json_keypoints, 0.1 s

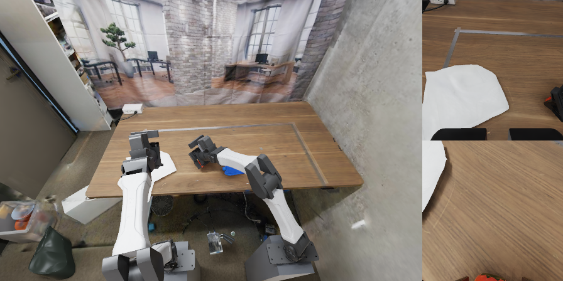R 465 117 27, 52 49 -70, 68 -73 -1, 62. L 327 295 243, 75 7 -66, 8 -100 -1, 0. Camera -113 77 861, 66 -3 -75, -6 -100 -2
{"right": {"points": [402.9, 58.2, 111.2, 437.2, 147.1, 27.6, 493.0, 87.1, 26.8]}, "left": {"points": [237.0, 287.1, 321.6, 327.9, 285.4, 242.8, 326.3, 305.3, 243.0]}}

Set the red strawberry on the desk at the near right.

{"right": {"points": [401.5, 61.4, 104.4, 436.6, 150.8, 21.6, 492.3, 91.0, 21.0]}, "left": {"points": [237.0, 287.1, 321.8, 327.9, 285.4, 242.9, 326.3, 305.3, 243.1]}}
